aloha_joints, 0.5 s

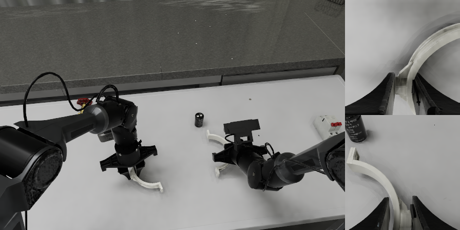R joints 28 96 -22 36 -32 -14, 326 -189 31, 73 5 -68, 7 -100 0, 19. L joints -33 110 -71 -3 56 -46, 274 98 29, -7 0 -100, 25 -97 -2, 17. Camera -106 18 709, 64 -5 -76, -10 -100 -1
[-0.576, 1.921, -1.247, -0.054, 0.985, -0.804, 0.17, 0.492, 1.683, -0.379, 0.630, -0.562, -0.245, 0.19]

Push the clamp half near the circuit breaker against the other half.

[-0.632, 1.981, -1.360, -0.052, 1.029, -0.854, 0.12, 0.740, 1.742, -0.544, 0.862, -0.502, -0.434, 0.14]
